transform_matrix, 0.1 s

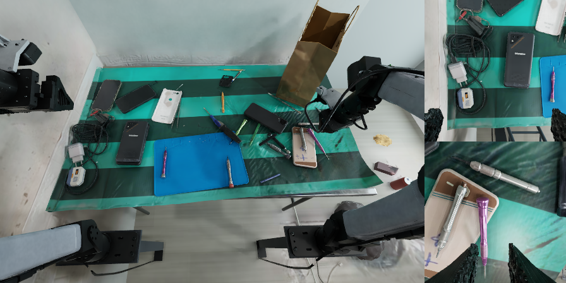R 327 -374 79, 16 -3 -99, 33 -94 8, 29. L 264 351 282, 36 -4 -93, 1 -100 5, 93. Camera -5 14 609, 48 -3 -88, -3 -100 1
right matrix: 0.929 0.334 0.159 0.327 0.342 -0.939 -0.032 -0.374 0.139 0.084 -0.987 0.079; gripper: 0.029
left matrix: 0.934 0.014 0.358 0.264 0.029 -0.999 -0.037 0.351 0.357 0.045 -0.933 0.282; gripper: 0.093

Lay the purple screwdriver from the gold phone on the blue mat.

right matrix: 0.930 0.332 0.158 0.327 0.341 -0.940 -0.030 -0.374 0.138 0.082 -0.987 0.079; gripper: 0.028
left matrix: 0.895 0.017 0.446 0.272 0.029 -0.999 -0.019 0.353 0.445 0.030 -0.895 0.300; gripper: 0.094
